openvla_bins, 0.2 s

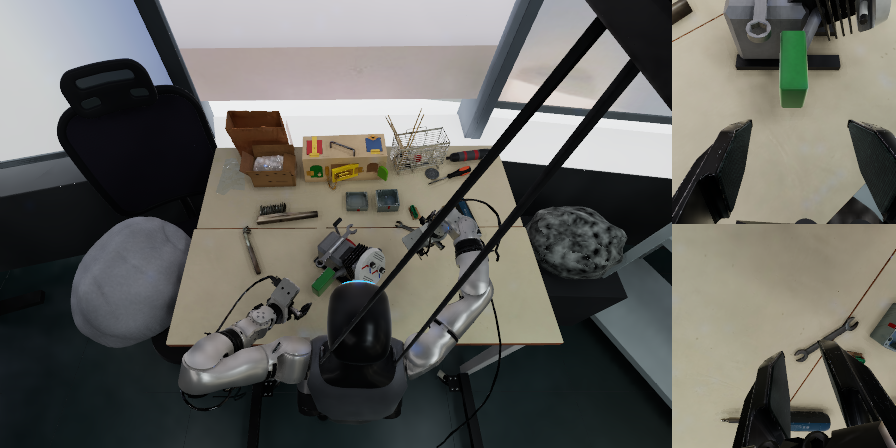R 248 51 1012, -14 37 92, -74 -65 15, 24. L -98 199 953, 51 -18 84, 77 53 -35, 63. Camera 1061, -1 -53 -85

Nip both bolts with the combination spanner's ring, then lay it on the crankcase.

131 128 129 128 128 128 75 128 128 128 128 128 128 203
